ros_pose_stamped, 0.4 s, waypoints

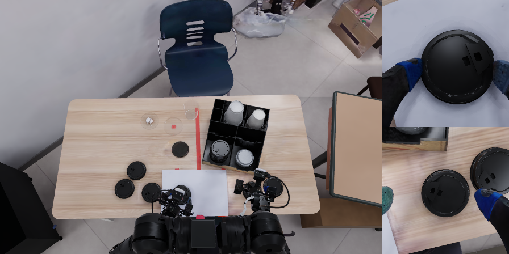R 206 -225 82, 48 -11 -87, -22 -98 0, 94. L 176 89 23, 67 -27 -69, -39 -92 -2, 75. Camera -20 46 1293, 38 0 -92, -1 -100 0
right_pose: {position: {x: 0.2063, y: -0.2250, z: 0.0820}, orientation: {x: 0.962, y: -0.108, z: 0.251, w: 0.028}}
right_gripper: {position: 0.0938}
left_pose: {position: {x: 0.1764, y: 0.0894, z: 0.0225}, orientation: {x: 0.900, y: -0.184, z: 0.388, w: 0.070}}
left_gripper: {position: 0.0751}

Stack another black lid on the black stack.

right_pose: {position: {x: 0.2059, y: -0.2253, z: 0.0815}, orientation: {x: 0.963, y: -0.101, z: 0.249, w: 0.026}}
right_gripper: {position: 0.0944}
left_pose: {position: {x: 0.1851, y: 0.0799, z: 0.0444}, orientation: {x: 0.897, y: -0.185, z: 0.393, w: 0.074}}
left_gripper: {position: 0.0618}
